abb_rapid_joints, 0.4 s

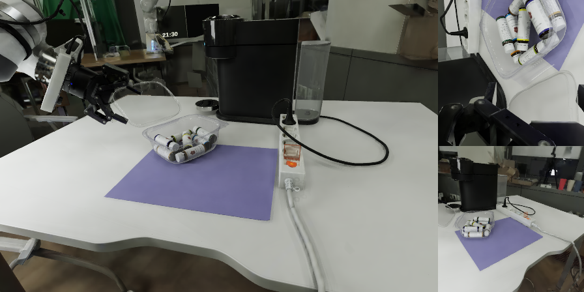R joints 40 43 -8 -101 -56 116 50, 600 166 108, 33 -76 -57, -20 53 -82, 89. Camera 74 -239 306, 84 28 -46, 30 -95 -5
MoveAbsJ [40.5,43.3,-8.4,-101.1,-56.0,116.2,50.4], vmax, fine, tool0;
g_MoveTo 88.6;

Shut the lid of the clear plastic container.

MoveAbsJ [40.7,35.6,-7.8,-101.1,-53.8,111.4,42.3], vmax, fine, tool0;
g_MoveTo 89.0;
